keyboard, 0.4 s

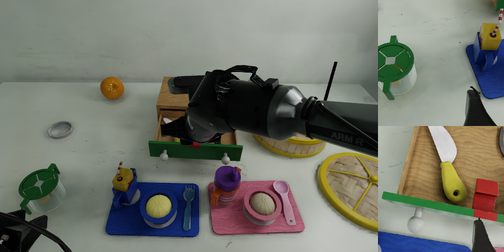R 19 365 376, -8 82 56, 99 0 14, 25. L -231 348 172, 20 57 80, 97 0 -24, 32. Camera 520, 1 67 74, 100 -1 0

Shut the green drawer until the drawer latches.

R> a27 f50 s8 i1 q5 x25
